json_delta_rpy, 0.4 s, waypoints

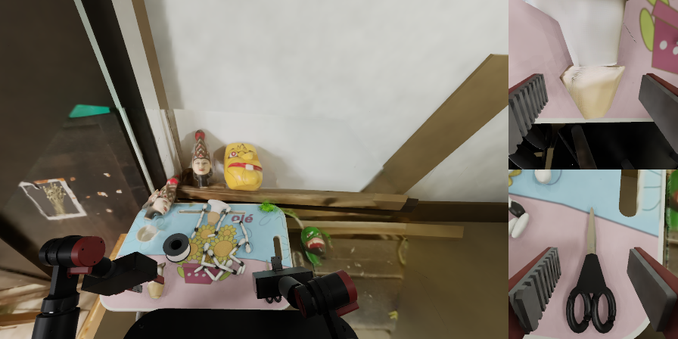R 403 -84 66, 54 8 -84, 14 -99 0, 45. L 371 279 50, 17 -29 -94, 23 -92 32, 63. Base. Camera 104 -3 739, 76 -2 -65, 0 -100 4

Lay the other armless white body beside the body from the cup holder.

{"right": {"position": {"x": -0.1, "y": 0.2, "z": -0.1}}, "left": {"position": {"x": -4.0, "y": 6.4, "z": 21.3}, "rotation": {"roll": 0.0, "pitch": 0.0, "yaw": -0.2}, "grip": 0.88}}
